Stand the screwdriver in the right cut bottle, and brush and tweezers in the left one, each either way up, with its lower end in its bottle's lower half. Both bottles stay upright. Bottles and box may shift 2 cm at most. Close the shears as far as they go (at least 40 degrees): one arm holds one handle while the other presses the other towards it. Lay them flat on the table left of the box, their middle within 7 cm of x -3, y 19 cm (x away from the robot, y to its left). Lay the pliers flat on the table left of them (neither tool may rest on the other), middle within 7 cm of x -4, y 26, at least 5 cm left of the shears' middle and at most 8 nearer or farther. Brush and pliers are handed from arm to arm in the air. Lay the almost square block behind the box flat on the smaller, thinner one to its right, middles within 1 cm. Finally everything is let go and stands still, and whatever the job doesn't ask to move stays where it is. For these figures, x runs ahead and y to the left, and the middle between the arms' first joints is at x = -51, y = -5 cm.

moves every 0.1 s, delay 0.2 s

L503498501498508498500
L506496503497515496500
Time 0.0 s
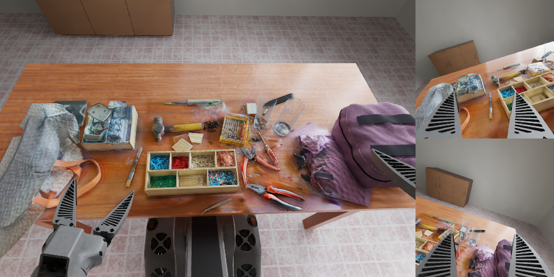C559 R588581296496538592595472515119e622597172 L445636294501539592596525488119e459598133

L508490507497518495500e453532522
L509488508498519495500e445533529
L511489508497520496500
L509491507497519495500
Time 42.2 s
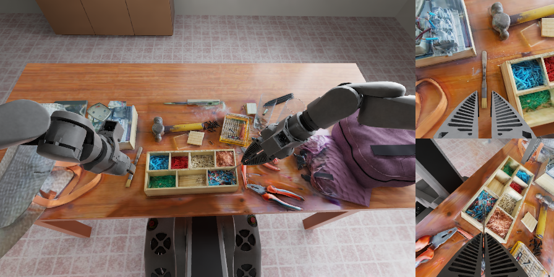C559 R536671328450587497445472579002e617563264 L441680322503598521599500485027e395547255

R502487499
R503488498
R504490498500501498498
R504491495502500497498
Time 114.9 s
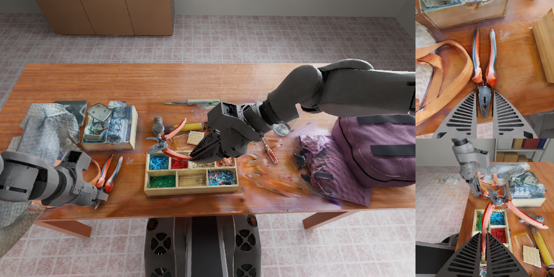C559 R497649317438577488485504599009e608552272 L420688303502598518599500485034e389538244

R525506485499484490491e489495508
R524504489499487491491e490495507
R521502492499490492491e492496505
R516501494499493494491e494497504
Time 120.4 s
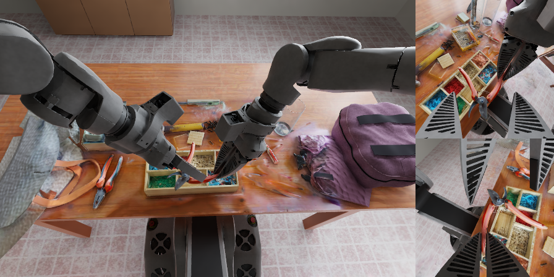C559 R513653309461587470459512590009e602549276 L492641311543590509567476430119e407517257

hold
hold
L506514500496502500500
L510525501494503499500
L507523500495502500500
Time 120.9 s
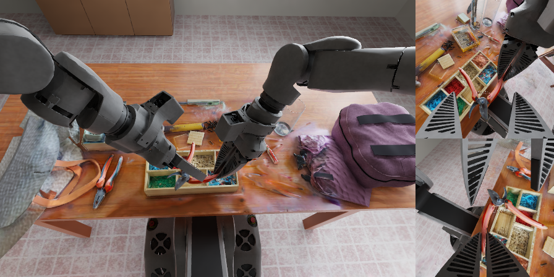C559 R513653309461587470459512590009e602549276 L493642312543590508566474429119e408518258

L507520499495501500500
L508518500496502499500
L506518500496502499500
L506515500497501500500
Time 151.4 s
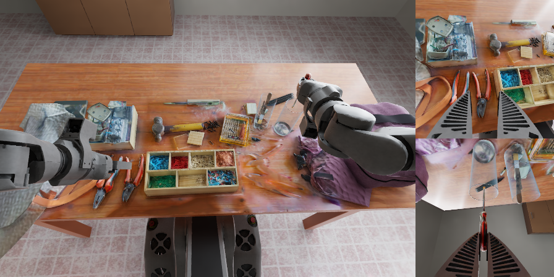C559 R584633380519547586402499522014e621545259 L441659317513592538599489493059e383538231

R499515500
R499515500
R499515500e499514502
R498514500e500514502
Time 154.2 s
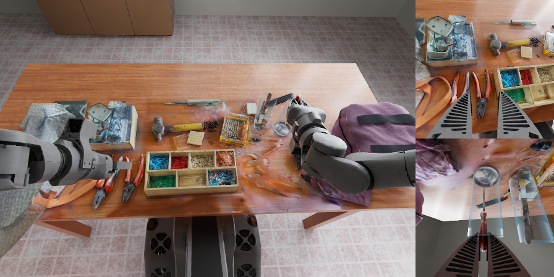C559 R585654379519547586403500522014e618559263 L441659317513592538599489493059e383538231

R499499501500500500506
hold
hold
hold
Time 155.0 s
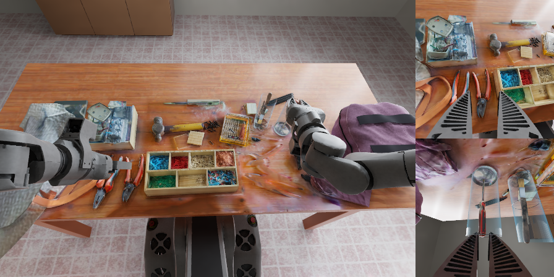C559 R584654379519547586402500522021e618559263 L441659317513592538599489493059e383538231

R499496497
R498491493
R498487492
R499487492
R499486492
R499486492
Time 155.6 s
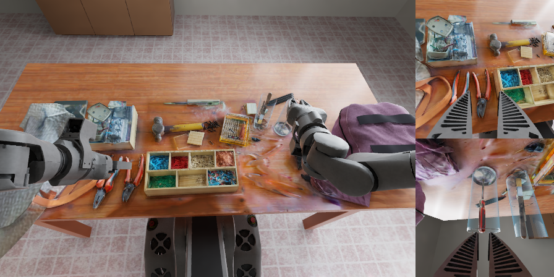C559 R583650376519548586403499522021e619557262 L441659317513592538599489493059e383538231

R499489493
R500489494
R500487494
R500485494e508497489
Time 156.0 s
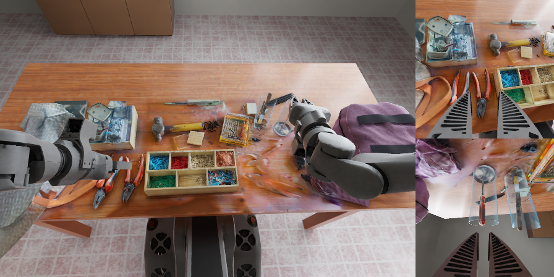C559 R583646373519548586403499522021e621554260 L441659317513592538599489493059e383538231

R500486494e508498489
R501486494500500500538
R500484495500500500538
R500487495500500500522
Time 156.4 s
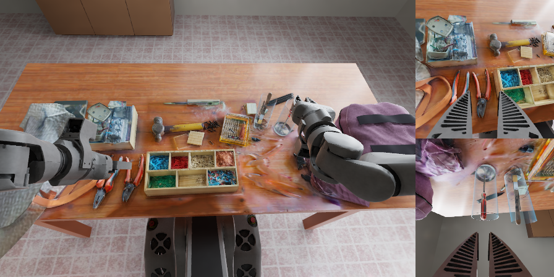C559 R583641371519548586403500522037e623552257 L441659317513592538599489493059e383538231

R501493497
R502499499
R501500499
hold
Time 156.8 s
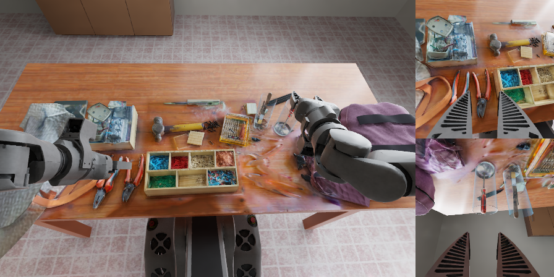C559 R583637370519548586403499522058e624550255 L441659317513592538599489493059e383538231

hold
hold
hold
hold
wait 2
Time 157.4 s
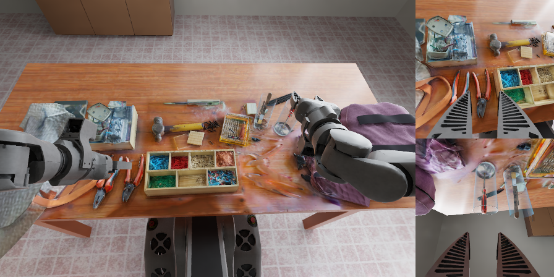C559 R583637370519548586403500522058e624550255 L441659317513592538599489493059e383538231

hold
hold
hold
hold
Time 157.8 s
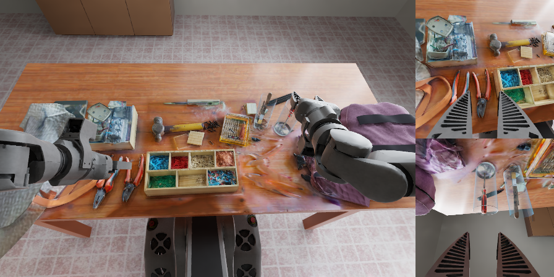C559 R583637370519548586403500522058e624550255 L441659317513592538599489493059e383538231

hold
hold
hold
hold
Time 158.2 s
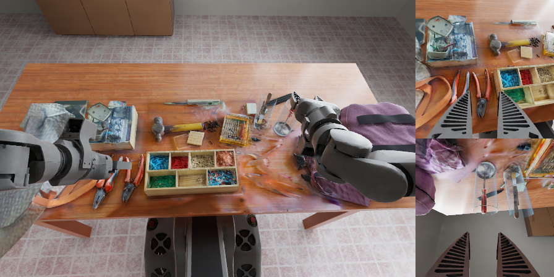C559 R583637370519548586403500522058e624550255 L441659317513592538599489493059e383538231

done
